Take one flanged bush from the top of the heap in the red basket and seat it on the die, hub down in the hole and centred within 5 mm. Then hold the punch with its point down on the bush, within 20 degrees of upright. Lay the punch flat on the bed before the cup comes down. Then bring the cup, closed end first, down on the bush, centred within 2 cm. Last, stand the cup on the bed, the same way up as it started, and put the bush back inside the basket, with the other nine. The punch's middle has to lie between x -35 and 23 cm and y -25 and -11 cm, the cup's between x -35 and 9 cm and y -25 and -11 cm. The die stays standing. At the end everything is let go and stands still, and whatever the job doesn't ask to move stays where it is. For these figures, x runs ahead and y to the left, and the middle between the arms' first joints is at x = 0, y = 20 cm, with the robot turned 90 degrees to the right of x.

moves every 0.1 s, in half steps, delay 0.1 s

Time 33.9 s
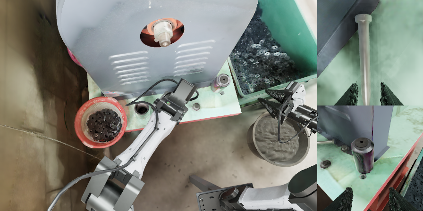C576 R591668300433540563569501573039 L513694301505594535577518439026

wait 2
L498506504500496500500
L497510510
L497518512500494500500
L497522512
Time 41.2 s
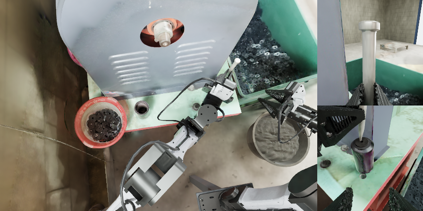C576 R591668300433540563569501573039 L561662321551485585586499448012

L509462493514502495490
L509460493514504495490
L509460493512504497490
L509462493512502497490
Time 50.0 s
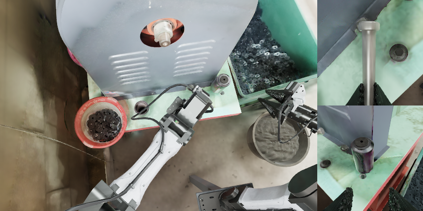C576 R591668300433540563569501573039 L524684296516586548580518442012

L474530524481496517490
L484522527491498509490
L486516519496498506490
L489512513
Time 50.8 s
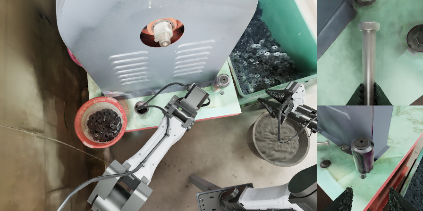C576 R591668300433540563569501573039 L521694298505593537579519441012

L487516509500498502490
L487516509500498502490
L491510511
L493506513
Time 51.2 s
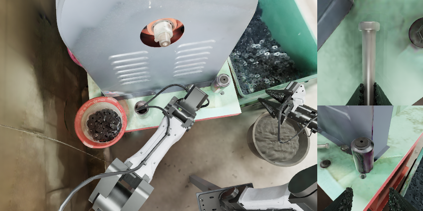C576 R591668300433540563569501573039 L520696297504593535578519441012

L493502513
L493500515
L493500513
L493500515
L495500514
L497500510
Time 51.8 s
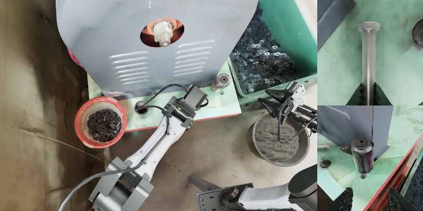C576 R591668300433540563569501573039 L519697298504593535579519441012

L502498506
L504496504
L504496502
L502496502
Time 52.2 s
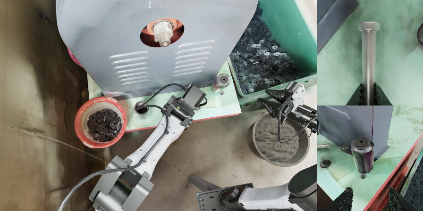C576 R591668300433540563569501573039 L519697298504593536579519441012

L502496502
L502496502
L502496500
L502496500
L502496502
L502496502
L502502500
L502508502
L502514502
L500520500
L498520498498500502514
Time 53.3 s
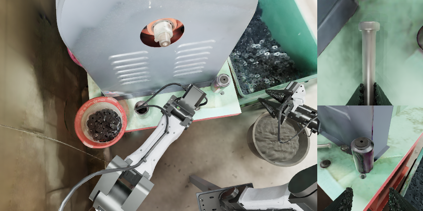C576 R591668300433540563569501573039 L519697299505593537579519441012

L496518496498500502514
L496514494498500502512
L495514492
L493516489
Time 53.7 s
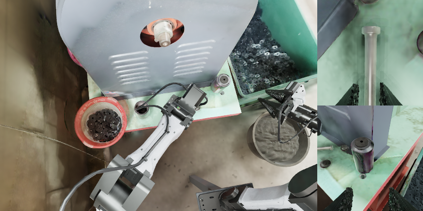C576 R591668300433540563569501573039 L520698300506593538579519442024

L493516489496500504500
R485504511500508496500 L488496477494500504500
R472508524499518492500 L485474465492498505500
R443508516499518492507 L475456458494496504500
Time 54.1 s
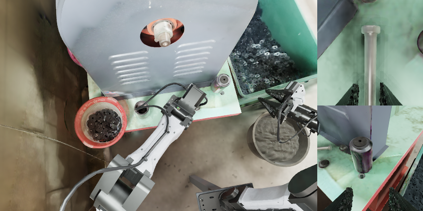C576 R591669300434540564570502571039 L520698299505593537579519442024

R429494512501518488507 L465432455498494500500
R431488509503516488500 L457412459502490496500
R455490509501516490500 L468416469504490494500
R457496509501516492505 L460418469504488494500
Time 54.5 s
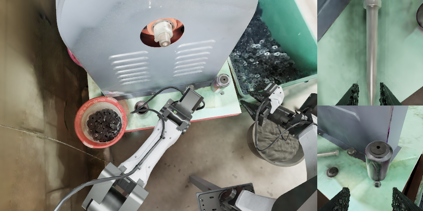C576 R576671299438544565573503568045 L516693294504593535579519441024

R449500506501516492505 L445426462500484496500
R428504496499516492500 L429422452500482496500
R448496502503514492500 L441428463502484496500
R455492507505516492505 L443424461502484494500
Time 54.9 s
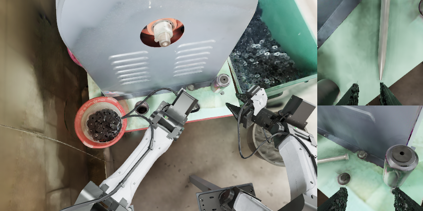C576 R565673297440548564575505566050 L509685290504593537582518445024

R453496508505518492505 L441428459502484494500
R434502503505518490500 L430426450500484496500
R451494506507516492500 L443434457500486496500
R457490511509518493505 L445432458500486494500
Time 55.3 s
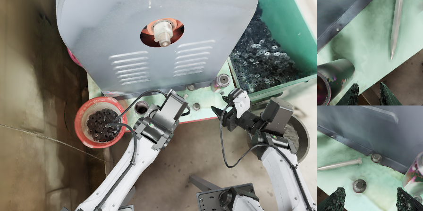C576 R553675294442551564576506565054 L502676286504592539585518450024

R455488513511520493505 L443434453500486494500
R435494505511518493500 L432432447498484494500
R455488509513518493500 L443440453500486494500
R461484515512520495505 L447440454500486494500
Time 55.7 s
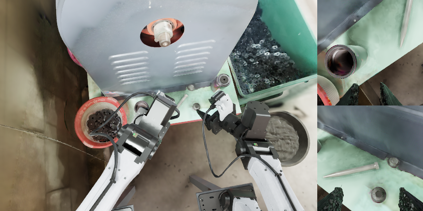C576 R541677292444554563577505564059 L494667282504591542588517455024

R457482517514520495505 L446442450498486494500
R437484509514518495500 L440436445498486494500
R453482510514518497500 L448444450498488494500
R457480513514520499505 L452440450501488492500
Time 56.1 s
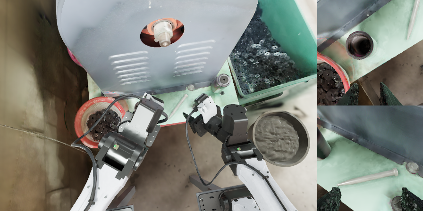C576 R530679290446557562577504563063 L487659278503590544590516460024

R453480514514520499505 L452438452501490490500
R435484509512518499500 L446428452503490490500
R449486514512516501500 L455432458505492490500
R450486520512520501505 L457428461507494489500
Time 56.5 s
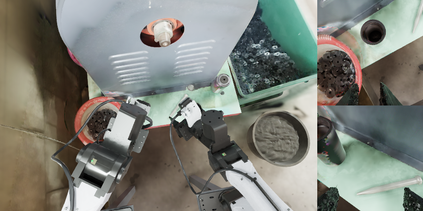C576 R518680287448559562578503563068 L479652274503590544593514466024

R444476526514520503505 L455428460507496489500
R422470522516516503500 L447424460509496489500
R436460529518516505500 L459432463509500491500
R438458527519512508500 L455436462511502491500
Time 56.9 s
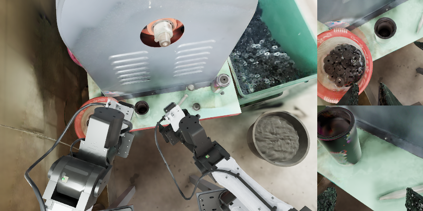C576 R508684283451564559578502563072 L471645271505588547595510471024

R434460523517506507500 L447442462511502489500
R417466512515500507500 L435440461511500489500
R434462517515502509500 L459446465511504491500
R464460525517506509500 L461452465511504491500
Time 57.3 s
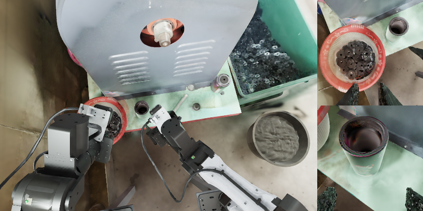C576 R498685281450565557576501565072 L460639268506586550597507476024

R488458531517510511500 L453460464511504491500
R491458533517510511500 L431458460513498489500
R491458533517510511500 L456462467513504493500
R490458531517510511500 L466464467513506493500
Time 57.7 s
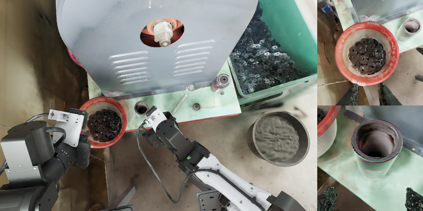C576 R496685281450565557575500566072 L448636265506584553598505482024

R490462527515508509500 L462464469513506493500
R492470521511506509500 L441462465513498491500
R495480514508504507500 L458462469513500493500
R498490506 L466462473513504493500
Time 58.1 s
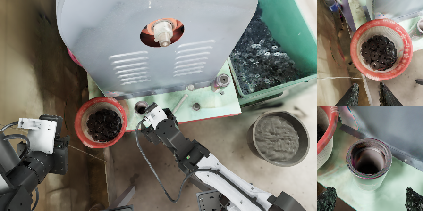C576 R495681285450559563578499563072 L437634262505583556599502488024

L462466475511504493500
L450468474511498493500
L460474479509500493500
L475476482507502492500
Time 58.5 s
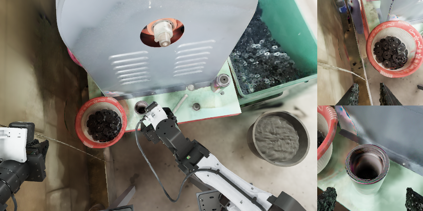C576 R495680285449557564578500562072 L426631258503581559600500494024

L483476487506500494500
L487476489506498496500
L491478489506498496500
L495478490506498496500
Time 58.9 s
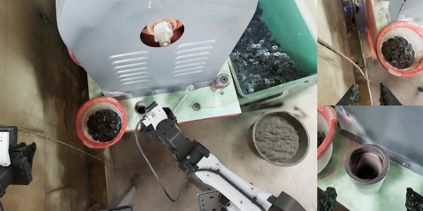C576 R495680285449557564578500562072 L419631257502580560600499498024

L497480492506498496500
L499480492506500496500
L500480494506500496500
L498480494506498496500
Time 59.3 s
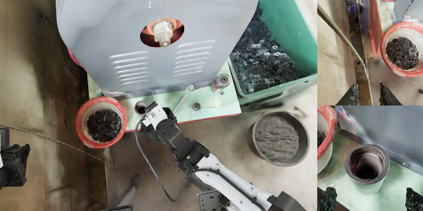C576 R495680285449557564578500562072 L416630256500580561600499501024

L502480494504500496500
L506478496506500496500
L512480497506502496500
L516482495504504496500
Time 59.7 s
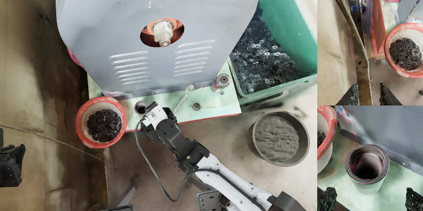C576 R495680285449557564578500562072 L414630255499579561600499503024

L516482495504504496500
L516482495504504496500
L514486497504502496500
L512490497
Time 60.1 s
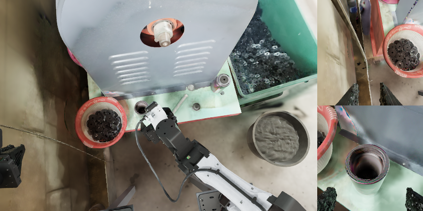C576 R495680285449557564578500562072 L414629255500579562600498502024

L508494497
L504494498
L502494498
L500494498
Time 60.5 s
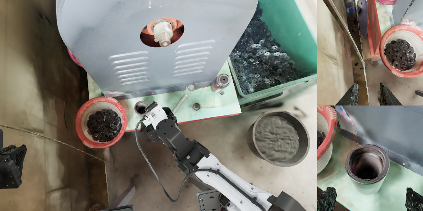C576 R495680285449557564578500562072 L415628255502579562600496502024

L500494498
L500496498
hold
hold
hold
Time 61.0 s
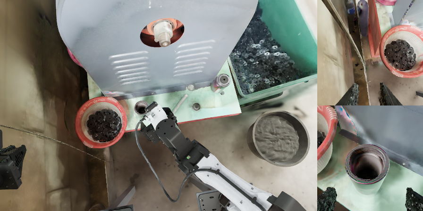C576 R495680285449557564578500562072 L416628255501578562600497502024

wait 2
R489514509
R479526518
R468536530
R463534535
R461518537506500504500
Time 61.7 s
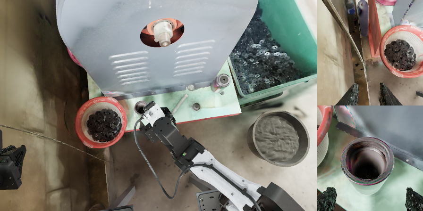C576 R493686287451561562578499562072 L416628255501578562600497502024

R467502532509500509500
R470498530509500509500
R474500526508498507500
R474502526506498506500
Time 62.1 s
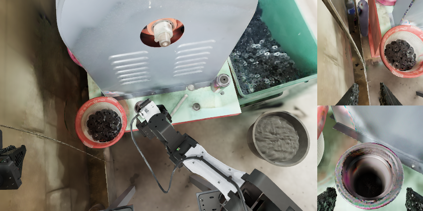C576 R490688290451561563578499562072 L416628255501578562600497502024

R476504526506500506500
R476506522506498504500
R478508522506498504500
R478506520506498504500
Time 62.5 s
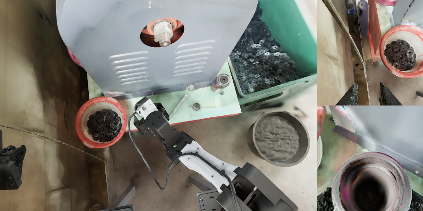C576 R488690292451561563578499562072 L416628255501578562600497502024

R483500517506498504500
R485498515506498504500
R487496513506500504500
R487498513506500504500
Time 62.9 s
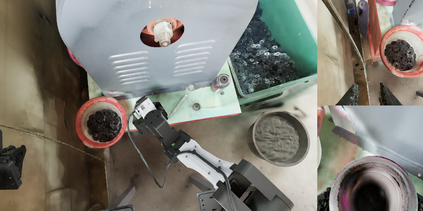C576 R487690293451560563578499562072 L416628255501578562600497502024

R489498511506498504500
R489500511506498504500
R491500509
R493498508
R496496506
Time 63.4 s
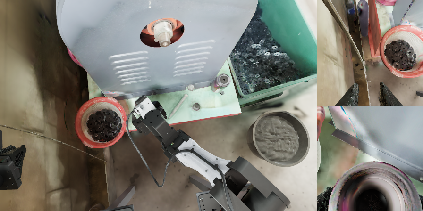C576 R486691294450559563578499563072 L416628255501578562600497502024

R500496502
R502500500
R502504500
R502504498
